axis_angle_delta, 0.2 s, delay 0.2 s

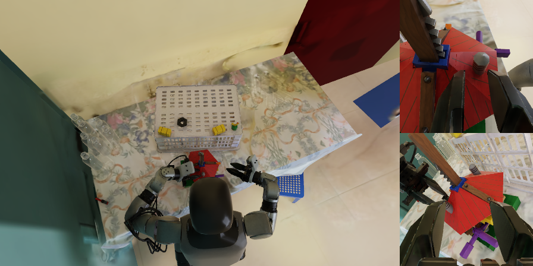R 250 -109 182, 49 84 -22, 62 -52 -59, 40. L 242 33 140, 11 -84 -52, -99 -14 0, 21. Camera -43 47 1163, 43 -3 -90, -6 -100 0

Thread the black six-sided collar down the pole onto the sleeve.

right position: 0.0 0.0 0.0; rotation: -0.34 -0.84 0.43 0.1; gripper: 4.0
left position: 0.2 1.5 2.3; rotation: -0.60 0.67 -0.44 1.7; gripper: 2.0
